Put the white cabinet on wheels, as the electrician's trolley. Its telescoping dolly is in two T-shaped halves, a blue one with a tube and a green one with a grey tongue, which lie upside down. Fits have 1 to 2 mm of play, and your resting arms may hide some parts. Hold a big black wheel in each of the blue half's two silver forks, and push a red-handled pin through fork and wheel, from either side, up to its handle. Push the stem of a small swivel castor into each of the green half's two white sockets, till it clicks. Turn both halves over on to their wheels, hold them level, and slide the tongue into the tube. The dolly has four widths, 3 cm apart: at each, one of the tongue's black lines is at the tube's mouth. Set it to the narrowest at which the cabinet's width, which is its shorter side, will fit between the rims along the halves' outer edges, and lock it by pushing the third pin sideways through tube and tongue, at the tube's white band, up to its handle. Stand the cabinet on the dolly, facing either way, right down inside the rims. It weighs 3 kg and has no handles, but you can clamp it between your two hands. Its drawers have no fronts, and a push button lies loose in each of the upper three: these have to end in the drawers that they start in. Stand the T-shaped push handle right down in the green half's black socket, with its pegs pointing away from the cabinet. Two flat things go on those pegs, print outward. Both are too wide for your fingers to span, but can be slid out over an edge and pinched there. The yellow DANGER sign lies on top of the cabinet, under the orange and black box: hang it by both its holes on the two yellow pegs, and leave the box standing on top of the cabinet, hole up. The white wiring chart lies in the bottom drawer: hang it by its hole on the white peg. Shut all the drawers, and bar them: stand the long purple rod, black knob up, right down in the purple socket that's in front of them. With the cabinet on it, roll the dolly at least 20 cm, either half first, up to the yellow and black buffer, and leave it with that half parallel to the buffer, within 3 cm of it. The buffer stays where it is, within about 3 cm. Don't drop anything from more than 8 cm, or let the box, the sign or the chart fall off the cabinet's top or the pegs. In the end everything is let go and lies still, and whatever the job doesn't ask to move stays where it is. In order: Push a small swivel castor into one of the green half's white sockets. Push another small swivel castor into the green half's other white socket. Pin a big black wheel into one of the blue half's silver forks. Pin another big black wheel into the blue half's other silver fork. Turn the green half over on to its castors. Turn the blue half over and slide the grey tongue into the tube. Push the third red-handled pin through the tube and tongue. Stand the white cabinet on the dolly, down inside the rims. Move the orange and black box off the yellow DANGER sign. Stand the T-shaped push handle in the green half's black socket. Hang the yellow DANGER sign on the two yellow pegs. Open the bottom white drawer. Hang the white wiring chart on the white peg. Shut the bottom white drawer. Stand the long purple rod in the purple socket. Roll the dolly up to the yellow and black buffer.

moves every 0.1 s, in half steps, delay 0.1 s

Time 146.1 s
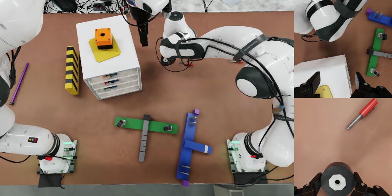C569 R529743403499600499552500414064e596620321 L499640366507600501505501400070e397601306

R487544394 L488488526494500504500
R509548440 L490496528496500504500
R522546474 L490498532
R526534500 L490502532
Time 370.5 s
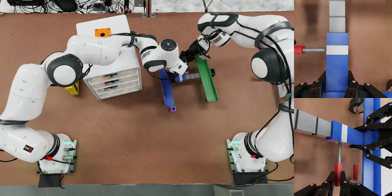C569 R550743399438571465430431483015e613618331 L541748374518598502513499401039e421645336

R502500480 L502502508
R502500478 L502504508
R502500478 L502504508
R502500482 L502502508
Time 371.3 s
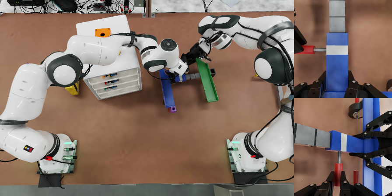C569 R551744394439571465429431485015e614616329 L541748374518598502513499401039e421645336

R500500480502500502490 L502504508
R500502480 L502504508
R500502478 L502502508
R500502474 L502502508
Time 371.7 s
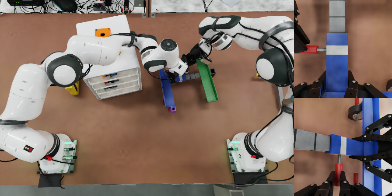C569 R552743393439571465429431485014e614615328 L541748374518598502513499401039e421645336

R500504472 L502504508
R500504468 L502504510
R500504464 L502504510
R498504466 L500502510
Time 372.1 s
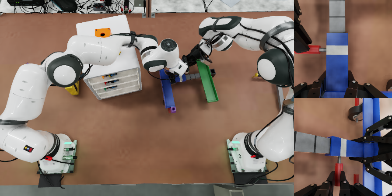C569 R552743391439571465429432485014e615614327 L541748374518598502513499401039e421645336

R498502478 L500502510
R500500500500500500492 L502502510
R500500500 L502502510
R498498506 L502502510
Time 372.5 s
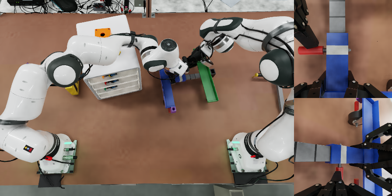C569 R553743388439571464429431486000e615613326 L541748374518598502513499401039e421645336

R498498506 L502502510
R498498506500500500536 L502502510
R498498506500500500536 L502502510
R498498506500500500534 L502502510
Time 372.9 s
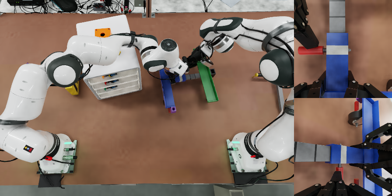C569 R553743388439571464429431486008e615613326 L541748374518598502513499401039e421645336

R498498504500500500521 L502502510
R496498504500500500507 L502502510
R494498504 L502502510
R494498502 L502502510
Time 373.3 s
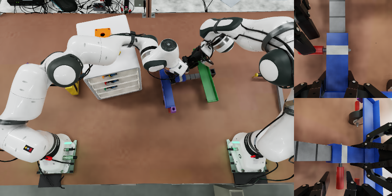C569 R553743388440571464428432486036e615613326 L541748374518598502513499401039e421645336

R496498502 L502502510
L502502510
L502502510
L502502510
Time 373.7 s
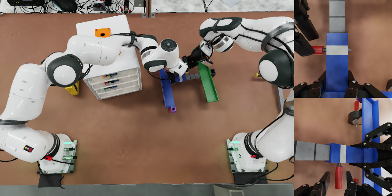C569 R553743388440571464428432486036e615613325 L541748374518598502513499401039e421645336

L502502510
R492506504 L502502510
R488510506498504500500 L502502510
R484512506 L502502510
R480516508496506498500 L502502510
R478520510496506498500 L502502510
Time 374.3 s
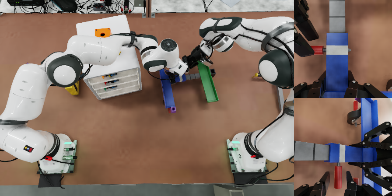C569 R553742388440571464428432487036e614613325 L541748374518598502513499401039e421645336

R476524512496506498500 L502502510
R480524512 L502502510
R484522512 L502502510
R488518510 L502502510
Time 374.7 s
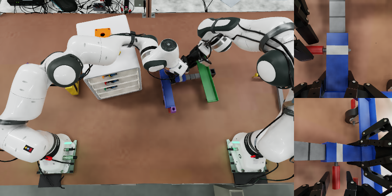C569 R551743388440571463427433490036e613614326 L541748374518598502513499401039e421645336

R490516510 L502502510
R492514508 L502502510
R494510506 L502502510
R496506504 L502502510
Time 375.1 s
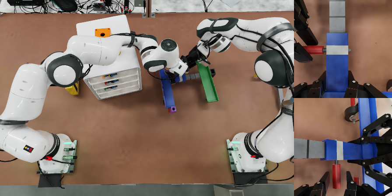C569 R550745389439571464427433491036e613615327 L541748374518598502513499401039e421645336

L502502510
L502502510
R502496500 L502502510
R502496500 L502502510
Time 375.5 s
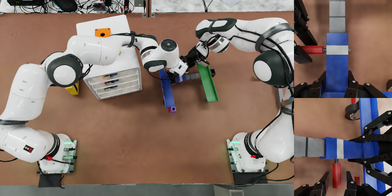C569 R549746390440571464427433491036e612615328 L541748374518598502513499401039e421645336

R502496500 L502502510
R502496500 L502502510
R502496500 L502502510
R502496498 L502502510
L502502510
R502498498 L502502510
R500498498 L502502510
R500498498 L502502510
R500498498 L502502510
R502498498 L502502510
L502504510
L502502510
L502502510
R500498496 L502502510
R500498496500500500464 L502502510
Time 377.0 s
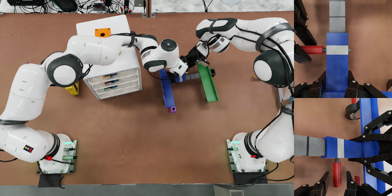C569 R549746390439571464427433490036e613615328 L541748374518598502513499401039e421645336

R500498496500500500464 L502502510
R500498496500500500466 L502502510
R500498496500500500482 L502502510
R502498496500500500483 L502502510
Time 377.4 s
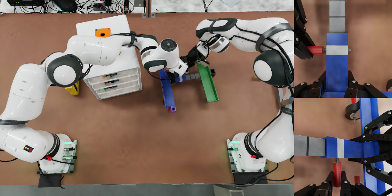C569 R549746390439571464427433490017e613615328 L541748374518598502513499401039e421645336

R502498496500500500483 L502502510
R500498496 L502502510
R500498496 L502502510
L502502510
L502502510
L502502510
L502502510
L502502510
L502502510
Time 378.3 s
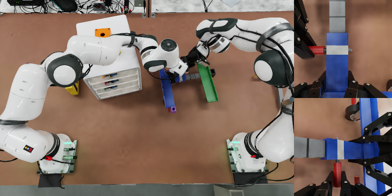C569 R550745389439571464427432490017e613615327 L541748374518598502513499401039e421645336

L502502510
L502502510
L502502510
L502502510
R500500488498498500490 L498502526
R502500474 L494500542502498498490
R504502456496496500490 L491500558504496498490
R505502444494496500490 L487498568506496498490
R507502438492494500490 L487498574506496498490
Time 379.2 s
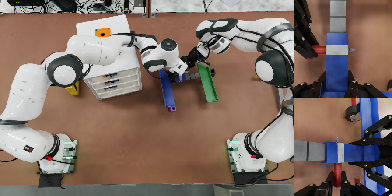C569 R550745389439571465427433490017e613614327 L541748375518598502513499401039e421645336

R507502430490492500490 L485496582506494498490
R507504430490490502490 L485496582506494498490
R505504430488490502490 L485496582506494498490
R505504430488490502490 L485496582506494498490
